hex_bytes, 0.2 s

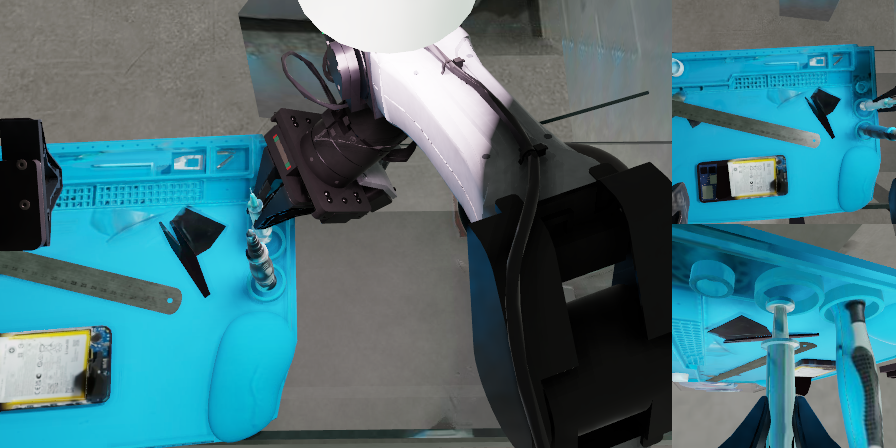R -66 621 238, -65 71 -27, 39 0 -92, 13. L -224 399 173, 1 89 45, 100 -2 2, 98. Camera 700, 0 94 34, 100 0 0

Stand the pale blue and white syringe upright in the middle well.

80B80680B800800800FFF800800800800800800000
